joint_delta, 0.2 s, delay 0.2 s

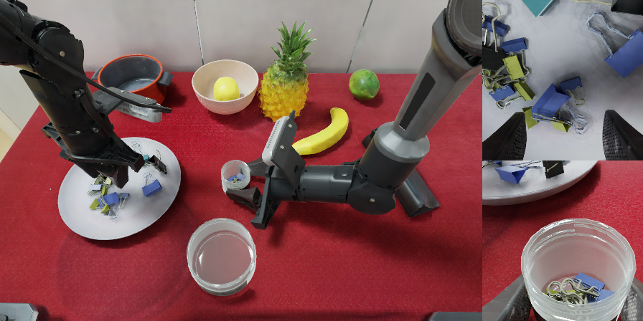R joints 29 131 -34 -41 -64 -3, 266 -8 26, 30 85 -44, 94 -34 -1, 51. L joints -21 100 -49 1 46 -2, 243 206 80, -5 5 -100, -36 -93 -3, 45. Camera -2 -22 458, 59 2 -81, 2 -100 -1

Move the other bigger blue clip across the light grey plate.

R500500500500500500496 L498474526511489279501
